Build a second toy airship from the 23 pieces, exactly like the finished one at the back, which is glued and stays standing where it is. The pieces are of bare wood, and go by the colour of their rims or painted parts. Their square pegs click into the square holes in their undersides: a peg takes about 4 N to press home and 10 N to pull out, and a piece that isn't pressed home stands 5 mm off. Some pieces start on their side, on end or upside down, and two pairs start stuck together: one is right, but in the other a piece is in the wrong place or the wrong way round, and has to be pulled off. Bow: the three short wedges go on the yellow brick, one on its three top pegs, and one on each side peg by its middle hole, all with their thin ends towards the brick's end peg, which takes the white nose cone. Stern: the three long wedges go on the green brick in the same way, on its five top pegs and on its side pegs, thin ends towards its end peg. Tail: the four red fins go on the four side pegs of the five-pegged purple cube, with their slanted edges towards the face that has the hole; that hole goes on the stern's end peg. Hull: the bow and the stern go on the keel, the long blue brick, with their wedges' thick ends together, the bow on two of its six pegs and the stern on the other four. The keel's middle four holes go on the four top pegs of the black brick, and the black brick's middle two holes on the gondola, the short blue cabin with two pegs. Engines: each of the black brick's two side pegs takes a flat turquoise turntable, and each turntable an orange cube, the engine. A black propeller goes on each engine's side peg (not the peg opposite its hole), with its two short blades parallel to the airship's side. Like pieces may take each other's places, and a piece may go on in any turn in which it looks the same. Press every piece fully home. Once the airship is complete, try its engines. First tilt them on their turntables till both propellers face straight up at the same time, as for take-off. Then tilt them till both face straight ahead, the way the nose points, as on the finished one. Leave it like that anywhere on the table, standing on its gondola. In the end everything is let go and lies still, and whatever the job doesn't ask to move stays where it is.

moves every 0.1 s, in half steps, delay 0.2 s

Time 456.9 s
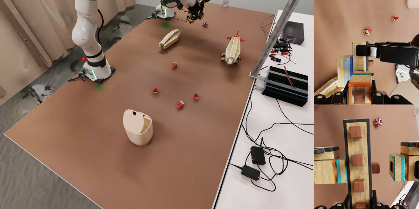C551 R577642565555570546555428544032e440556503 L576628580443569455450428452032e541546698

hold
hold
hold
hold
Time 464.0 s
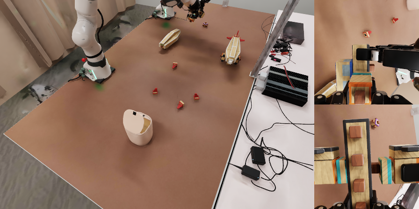C551 R577640567556569546554428543032e440556503 L575629579444569453450428453032e540546698

R496506489 L517496508
R497504490 L520496507
R496502492 L520496507
R495502494 L517496508
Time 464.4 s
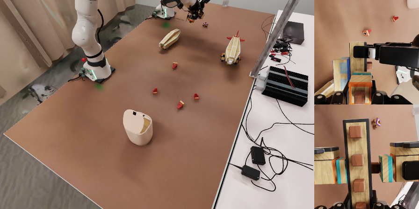C551 R577641566555569546555428543032e440557503 L574630579444569454450428453032e540546698

R496500495 L515496506
R495500496 L509496504
R497498498 L503496502
R497496498 L500496500
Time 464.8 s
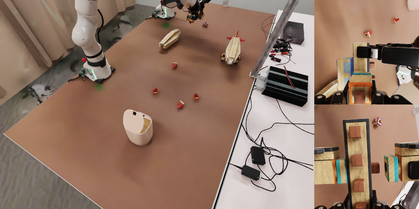C551 R577642566555570546555428543032e440557503 L576630579445569453449428453032e540546698

R497496498 L497498500
R497496498
R497496498
R497496498
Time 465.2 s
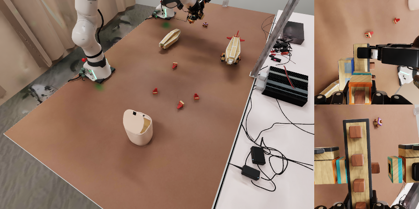C551 R577642566555570546555428544032e440557503 L577629579446570454448429453032e540546699

hold
hold
hold
hold
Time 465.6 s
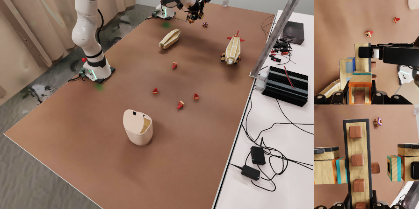C551 R576641565555570546554428544032e440556503 L577629580445570454448429453032e540546699

hold
hold
L498502496503496502490
L496504495506494505490
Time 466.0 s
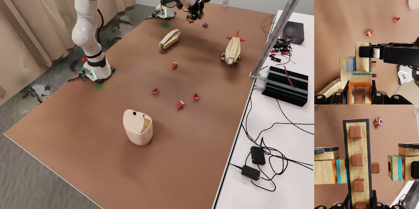C551 R576641565555570545554428544032e439556503 L576629580445570454448429453032e540546699

L495506494505496504490
L495508494
L496510492
L498512493
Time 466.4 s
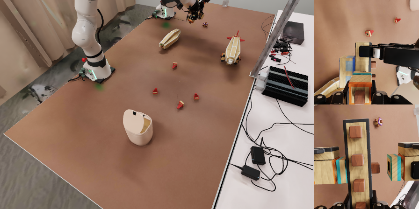C551 R576641565555570545554428544032e439556503 L576629580445570454451429450032e540546698

L498512493
L498514493
L499514492
L499514492
L500514493
L500514493
L500514493
L500514493
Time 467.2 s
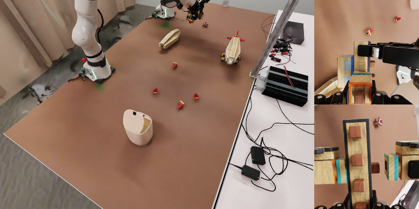C551 R576641565555570545554428544032e439556503 L575630579444570455451429450032e540546698

L499510492
L500506490
L500502490
L500502490
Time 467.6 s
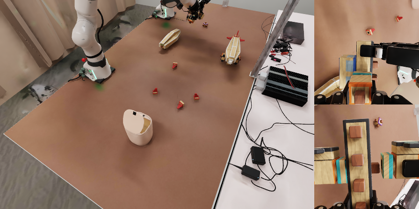C551 R576641565555570545554428544032e439556503 L575631579444570456451429449032e540546697

L500500490
L500502490498498499490
L500502490
L500502490
L498504489
L497506488
L497506488
L496506489
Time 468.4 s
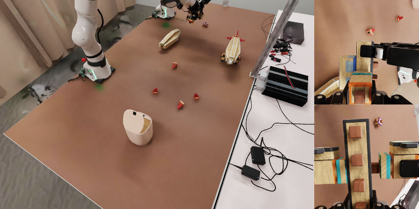C551 R576641565555570545554428544032e439556503 L574632579444570456451429449032e540546697

L496504489
R502500504 L494504491
L496504489
R502500504 L496504492
R502500504 L496504492
R501498506 L496502492
R501498506 L495502494
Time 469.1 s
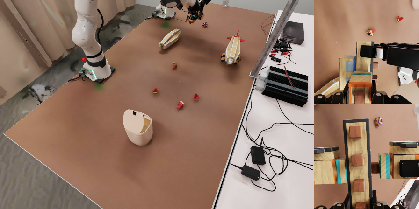C551 R576642564555570545555429544032e439556503 L574632578445571456450430449032e540546697

R501496506 L494500495
R501494506 L495500496
R502494507 L495500496
R502494504
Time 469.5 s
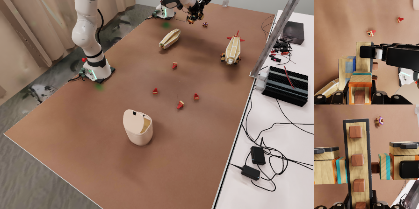C551 R576642564555570545555429544032e440556503 L574632578445571455450430449032e540546697

L502496504
L502496504
L502496504
L502496504
L502496504
L496506499499500502490
L489516494498500503490
L483524492496498505490
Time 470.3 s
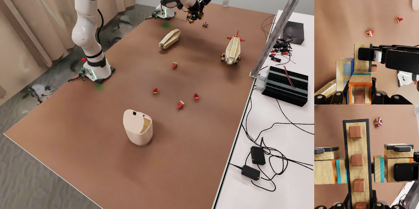C551 R576642565555570545555429544032e440556503 L574633577445570455451429449032e540547696

L477532490
L472540487496502502490
R502496501 L468544486496502502490
R503492502 L463550482
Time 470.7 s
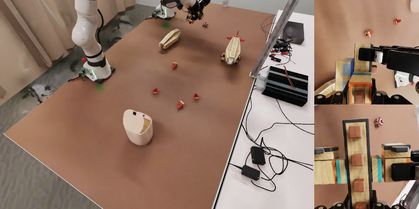C551 R576642565555570545555429544032e440556503 L573634577444568453455427448032e540547696

R505488504 L457554480496504502490
R508482506 L460548483
R510478507 L463542482500506500490
R513472510 L466536485501506498490
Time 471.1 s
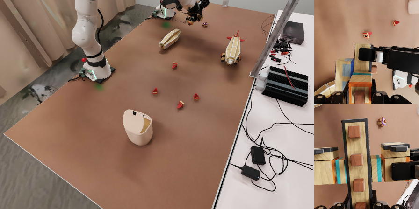C551 R575645564554571545556430544032e440556503 L572637576444566450457425449032e540547696

R513470510 L468534486501506498490
R514470511 L482514491502508497490
R514470511 L496494499505508494490
R514470511 L509474504506510492490
R514470511 L522458511507510490490
R510474510 L525454514507510490490
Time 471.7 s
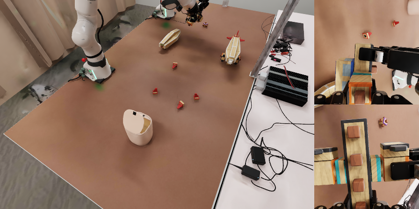C551 R575645564554572545556430544032e440556502 L572637576444566450457425450032e540547696

R503486510 L524456515509508492490
R495502506 L518470513508508493490
R490512503 L513482510506506495490
R488518499 L502500504505504496490
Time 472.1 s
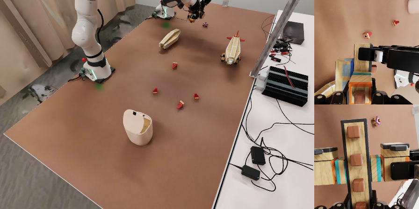C551 R578639565556569546554428543032e440556503 L574632577445568452453427450032e540546697

R487520498 L496510499504502498490
R487520498 L496510499
R490518497 L497510498
R494514495 L500504497
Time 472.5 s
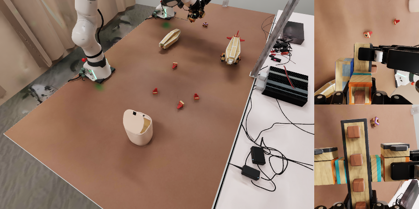C551 R578639566556569546554428543032e440556503 L574632577444569453453428450032e540546697

R496508495 L504500495
R498506493 L504498495
R499504494 L505496496
R499504494 L506496495
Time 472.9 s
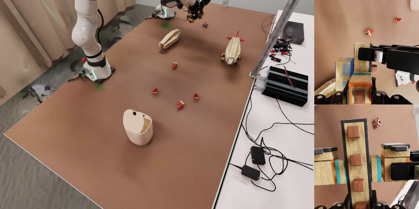C551 R577641566555570546554428544032e440556503 L573633577444569454453428449032e540546697

R499504494 L505496496
R499502494 L505494496
L507494498
L506492499
L506494499
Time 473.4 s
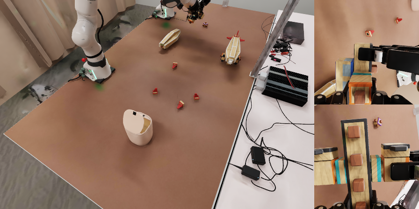C551 R577641566555570546554428544032e440556503 L573634577445570454452429449032e540546697

L506494499
R498504499 L504496501
R497504500 L503496500
R497504500 L504496501
R497504500 L504496501
R497504500 L503496502
R497504500 L503498502
R497506500
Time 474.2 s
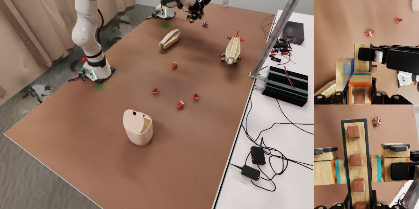C551 R577641565556569545554428543032e440556503 L573633577445570455451429449032e540547696

R497506500
R497506500
R497506500
R497506500
R497506500 L500502500496504499490
R497506500 L497506500494506498490
R497506500 L498506499494506498514
R498506499 L498506499494506498513
R498504499 L498506499494504498513
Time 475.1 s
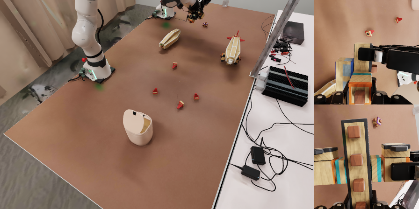C551 R577641565556569545554428543032e440556503 L573633577445570455451429450032e540547696

R500502497 L496508499496504499507
R514484495 L485518504
R519476494499504494490 L476524505499506502500
R519474494499504494490 L476526505
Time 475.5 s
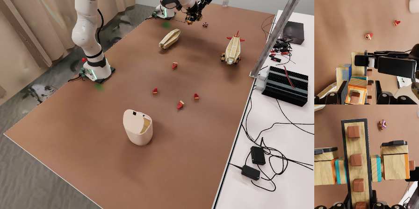C551 R574645566553572546556430545032e440556503 L576631576446570453450429451045e541547696

R518474496501502496490 L479524504
R514478501 L482518504
R513476502 L483514502
R508486503 L490506500
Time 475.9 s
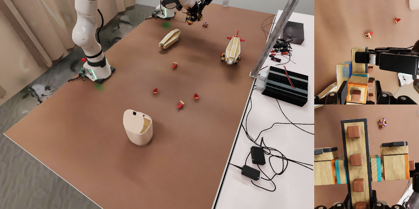C551 R575644565554571545555430545032e440556503 L575632577445570454449429452045e541547696

R499500502
R493510500 L507492498
R493512500 L514486501
R493512500 L518480506
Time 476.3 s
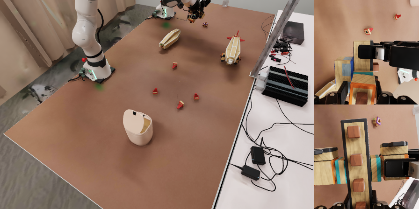C551 R577640565556570545554428544032e440556503 L572635577443569455450428452045e541547696

R493512500 L530462520
R493510500 L543444532
R493518492 L552428541
R494524488500502503490 L554422551
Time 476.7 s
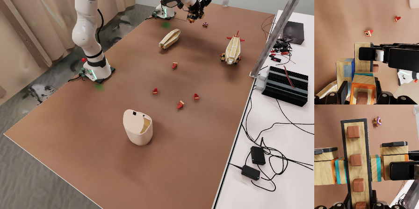C551 R577641565555570545555429544032e440556503 L574633577444569454450428452045e541547696

R494540475499510512490 L547436548
R495554464500516520490 L536454542507504498500
R494562455498526533490 L522476531510504497500
R493566452497532540490 L512490524510504497500
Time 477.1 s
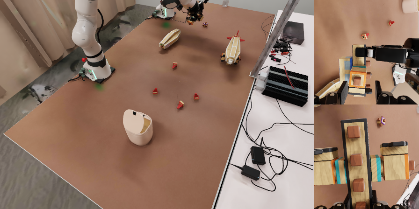C551 R575645563553572544559431543032e440556503 L581623581444567451451426454045e541546700

R495566454494540545490 L507496520510504497500
R498564456492544547490 L507496520510502497500
R504564458491550548490 L508496519510502497500
R510568457490552547490 L508496519510502497500
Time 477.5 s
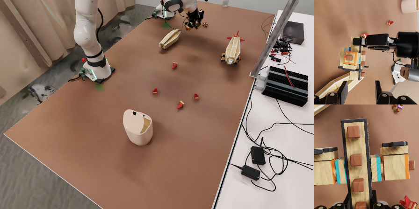C551 R571656555542584533579448532032e440557505 L582622582444567451451426455045e541545701

R514574458486554545490 L506494515508502499500
R516578459482554544490 L504494511
R516580465477556540490 L504496505
R517580470476556539490
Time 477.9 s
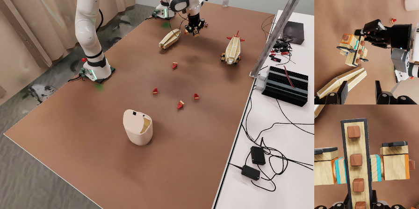C551 R568667546524595518596474508032e444561510 L583621584444569454449428453045e541545701

R520588480475550534490
R524598485474544528490
R528592496482528517490
R529582504490512507490
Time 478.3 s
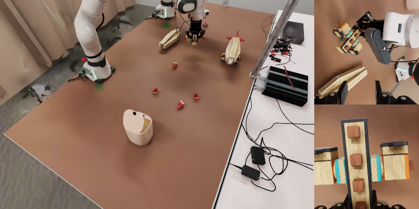C551 R566680539505600502598495480032e452571515 L583621585444569455449428452045e541545701

R524560508
R518538509
R517518510
R519508512
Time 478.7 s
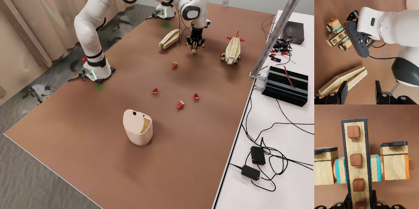C551 R567693538498600496596500471032e459582518 L583621585444569455449428452045e541545701

R520502510
R519502512
R519502512
R519502512
R519502512
R519502512
R516502509
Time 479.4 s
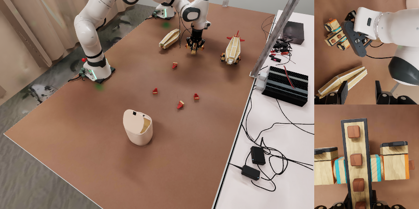C551 R567695538498600495596500470032e460583519 L583621585444569455449428452045e541545701

R511502508
R506502505
hold
hold
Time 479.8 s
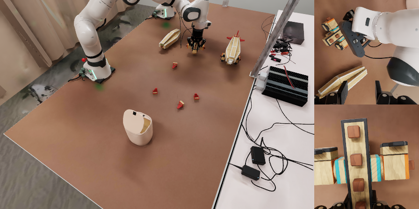C551 R569695539500600495596499471032e460584519 L583621585444569455449428452045e541546701

hold
hold
hold
R496498502
R496498502
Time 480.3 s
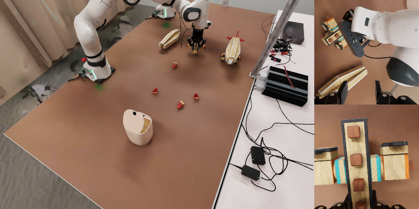C551 R569695539500600494596498472032e460585520 L583621585444569455449428452045e541546701

R496498502
R496498502
R497498500
hold
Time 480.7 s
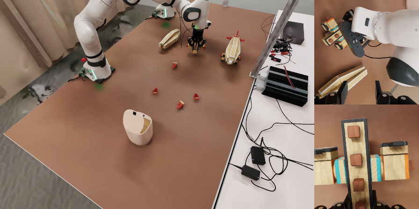C551 R569695539500600495596499472032e460585520 L583621585444569455449428452045e541546701

R497498498
R497506498
R497512498501502498490
R497516498
R497522498
R497526498
R497526498
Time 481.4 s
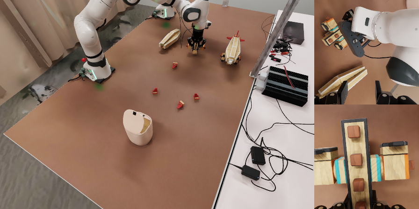C551 R570696539500600496596498472032e461585520 L583621585444569455449428452045e541546701

R498526499
R497520500
R497516500
R499512502
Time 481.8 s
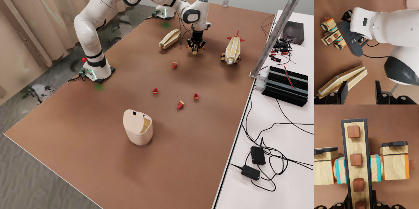C551 R569698539500600495596498472032e461586520 L583621585444569455449428452045e541546701

R499510502
R499508502
R499508502
R497508500
R497508500
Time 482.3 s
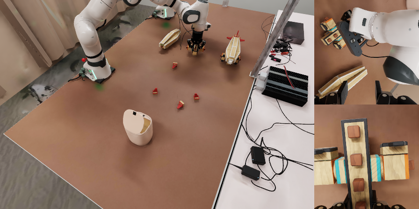C551 R569699539501600495596498472032e461586520 L583621585444569455449428452045e541546701

R499504502
R498502503
hold
hold
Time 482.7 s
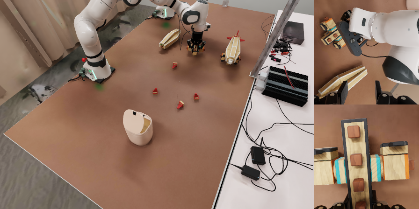C551 R569700539501600496596498472032e461586520 L583621585444569455449428452045e541546701

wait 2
R499500502500500500514
R500498500500500500512
R500498500500500500512
R500498500500500500506
R501482496
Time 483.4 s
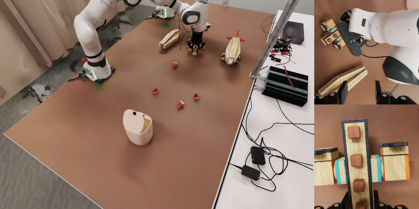C551 R569700539501600496596498472041e461586520 L583621585444569455449428452045e541546701

R502466494
R500430493
R498396493
R489386444499514502504
